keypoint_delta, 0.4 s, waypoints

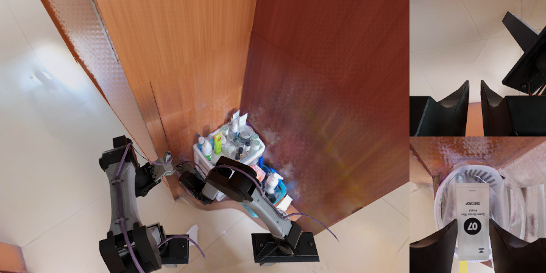R -71 1051 451, -28 68 68, 80 -23 55, 38. L -232 777 302, 23 97 10, 47 -2 -88, 13. Camera 1160, -2 82 57, 100 2 0

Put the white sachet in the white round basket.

R500502501492502493511496507 L500500500498500504502500496
